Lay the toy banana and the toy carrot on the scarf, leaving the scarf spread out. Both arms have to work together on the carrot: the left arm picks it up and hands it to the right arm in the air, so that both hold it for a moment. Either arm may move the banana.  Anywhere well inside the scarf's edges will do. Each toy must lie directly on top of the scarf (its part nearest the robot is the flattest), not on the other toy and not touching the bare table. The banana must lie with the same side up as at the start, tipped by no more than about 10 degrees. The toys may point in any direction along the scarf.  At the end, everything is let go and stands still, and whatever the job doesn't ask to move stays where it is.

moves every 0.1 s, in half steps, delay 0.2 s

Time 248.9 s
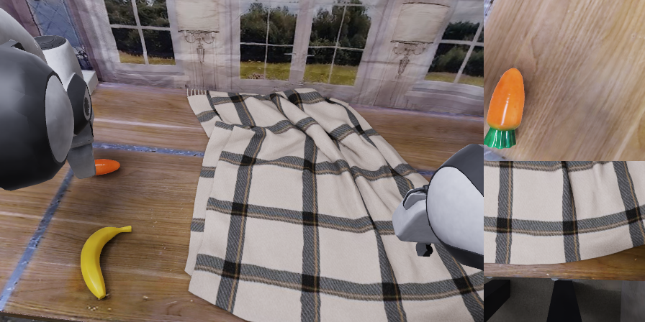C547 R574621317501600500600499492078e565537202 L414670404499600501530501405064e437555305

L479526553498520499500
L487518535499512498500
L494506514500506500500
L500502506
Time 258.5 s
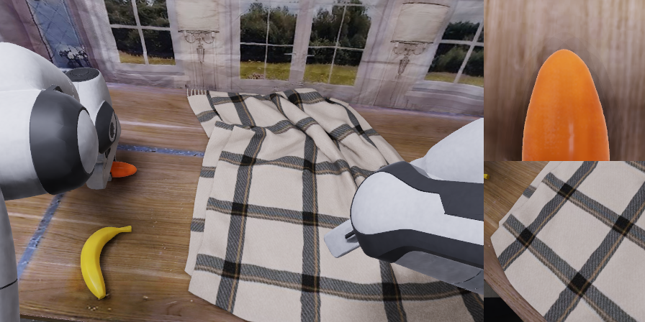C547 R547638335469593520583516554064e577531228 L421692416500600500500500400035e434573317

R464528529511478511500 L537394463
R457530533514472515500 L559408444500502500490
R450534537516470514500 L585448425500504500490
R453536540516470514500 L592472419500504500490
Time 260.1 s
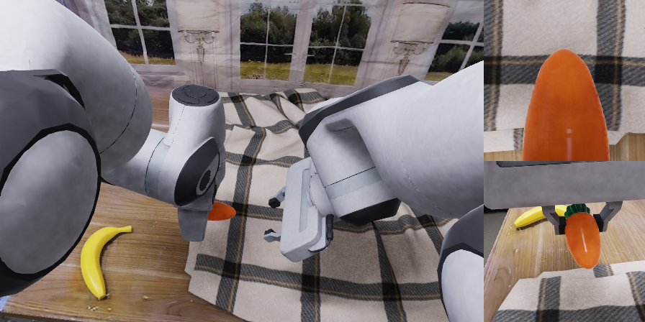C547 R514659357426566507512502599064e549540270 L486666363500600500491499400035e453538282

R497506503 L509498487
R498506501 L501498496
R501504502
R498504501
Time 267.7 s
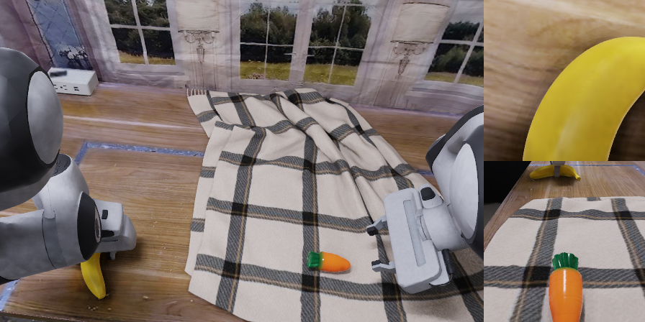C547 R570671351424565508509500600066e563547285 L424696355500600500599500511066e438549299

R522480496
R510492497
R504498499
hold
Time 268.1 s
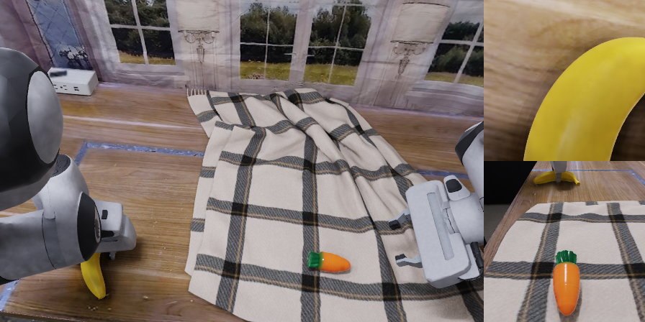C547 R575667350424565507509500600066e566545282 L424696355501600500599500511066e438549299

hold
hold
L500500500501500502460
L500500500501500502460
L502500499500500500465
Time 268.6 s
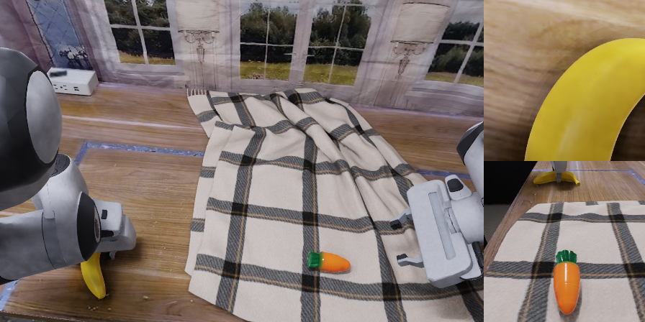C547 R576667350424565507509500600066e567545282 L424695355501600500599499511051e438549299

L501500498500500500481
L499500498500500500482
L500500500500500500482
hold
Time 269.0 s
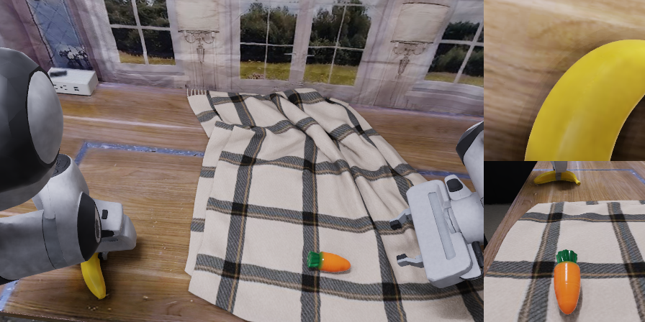C547 R575667350424565506509500600066e567545282 L424695355500600500599500511034e438549298

L500482500
L500462500
L513420501
L527392501
L571400503
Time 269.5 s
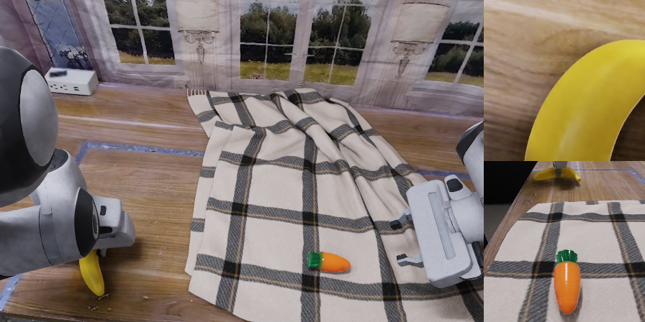C547 R576667350424565506509500600066e567545282 L425688356500600501599500511034e440544292

L602426503
L629472508
L632492511
L632502513
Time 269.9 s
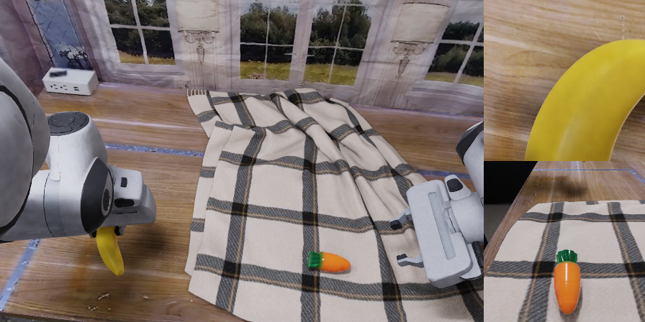C547 R576667350424565506509500600066e566545282 L444672357501600500599499511034e445537279

L630502514
L633502515
L633502515
L633504515
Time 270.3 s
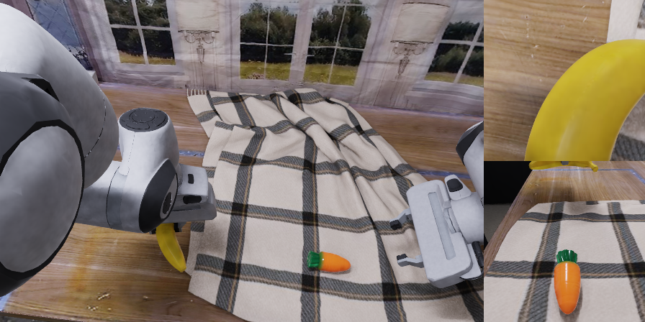C547 R576667350424565506509500600066e566545282 L472672359501600501599499511034e453538281

L633506515
L625522515
L616540516
L580566511
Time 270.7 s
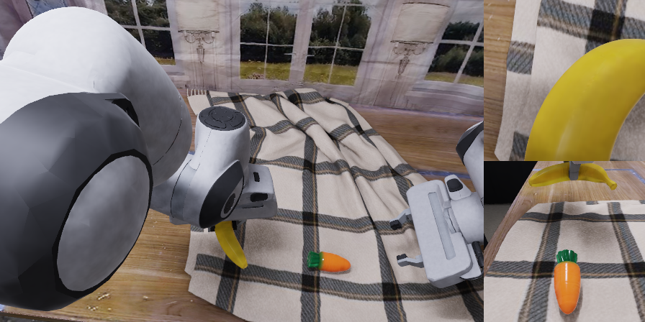C547 R576667350424565506509500600066e566545282 L500673361501600500599499511034e462543286

L553578510
L519572507
L508560506
L503538503
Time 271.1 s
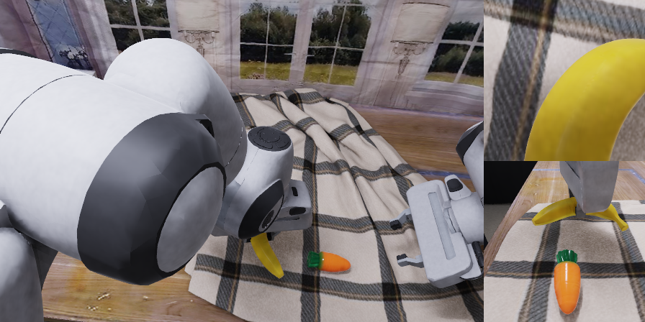C547 R576667350424565506509500600066e566545282 L512688362500600500599500511034e470551294

L503526503
L503510503
L503504503
hold
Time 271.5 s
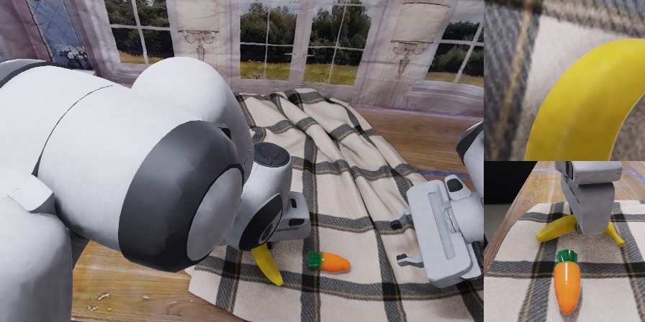C547 R576667350424565506509500600066e566545282 L512693362500600500599500511034e473556298

hold
L501502502501500502533
L501500502501500502533
L501500502498500501528
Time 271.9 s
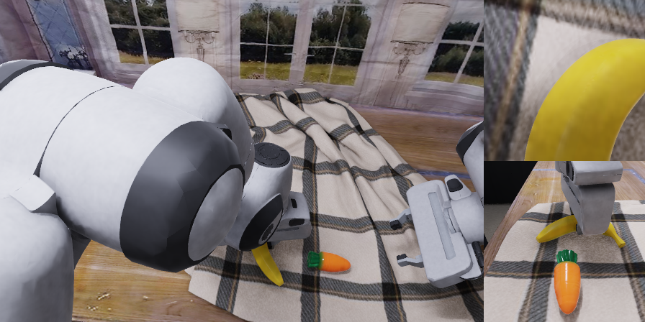C547 R576667350424565506509500600066e566545282 L512693362500600500599500511038e473556298

L500498500498500501507
L500480500
L502460499
L502410493
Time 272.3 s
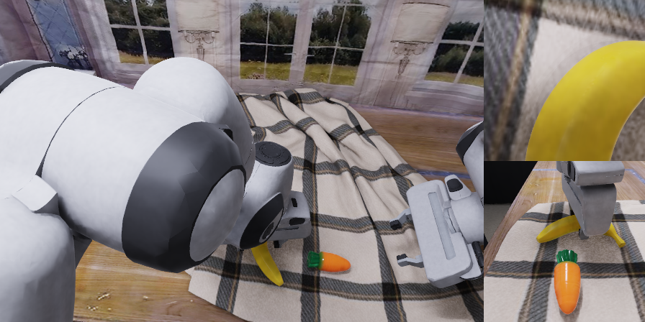C547 R576667350424565506509500600066e566545282 L512693363500600500599501511067e472554296

L500378484
L499378473
L500400469
L502444477
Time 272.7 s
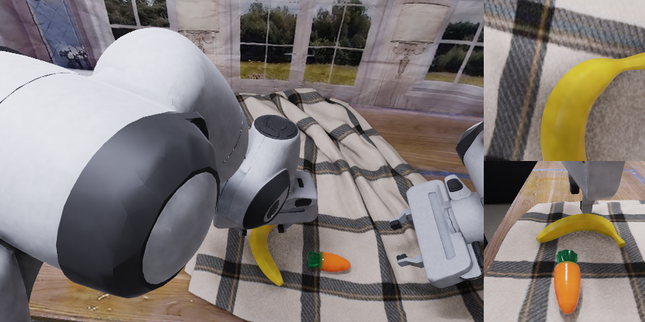C547 R576667350424565506509500600066e566545282 L513671361499600500599501511067e468545288

L502464483
L500486492
L498496494
hold
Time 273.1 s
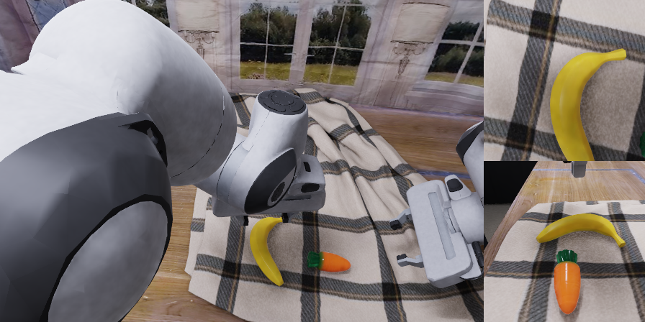C547 R576667350424565506509500600066e566545282 L513662358499600500599501511067e464540280

hold
hold
hold
hold
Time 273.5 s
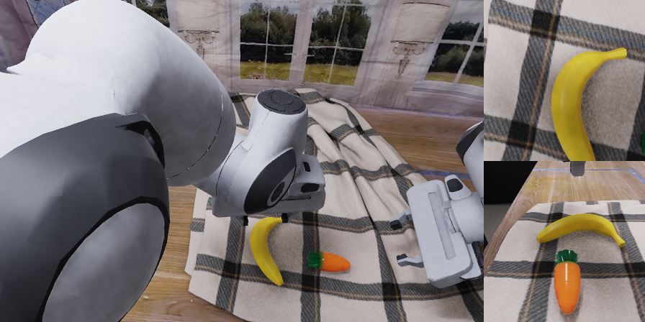C547 R576667350424565506509500600066e566545282 L513662358499600500599501511067e463539279

hold
hold
hold
hold
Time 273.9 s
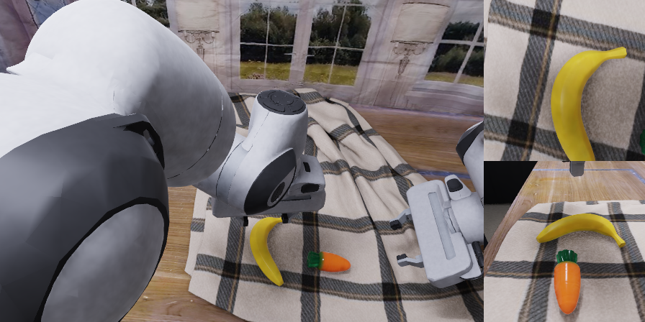C547 R576667350424565506509500600066e566545282 L513662357499600500599501511067e463539279

hold
hold
hold
hold
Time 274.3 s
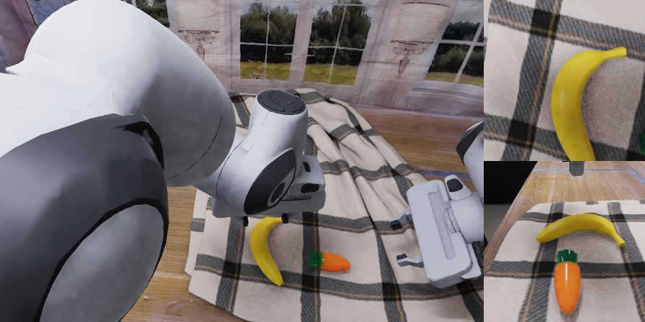C547 R576667350424565506509500600066e566545282 L513662357499600500599501511067e463539279

done
